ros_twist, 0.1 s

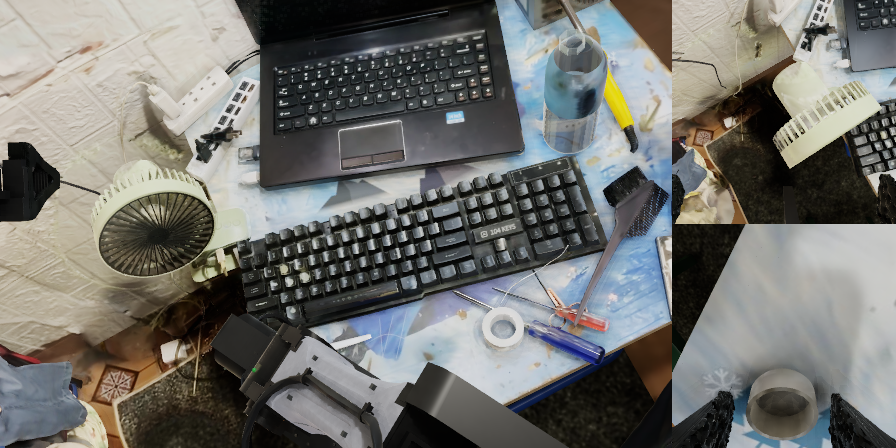R 116 -17 598, 0 0 -100, 87 -49 0, 50. L 279 271 897, 48 0 -88, -1 -100 0, 94. Camera -3 -202 1434, 39 24 -89, 9 -97 -22

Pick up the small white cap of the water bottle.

right_twist: {linear: {x: 0.004, y: -0.004, z: -0.006}, angular: {x: 0.00, y: -0.03, z: 0.00}}
right_gripper: {position: 0.050}
left_twist: {linear: {x: 0.000, y: 0.000, z: 0.000}, angular: {x: 0.00, y: 0.00, z: 0.00}}
left_gripper: {position: 0.094}
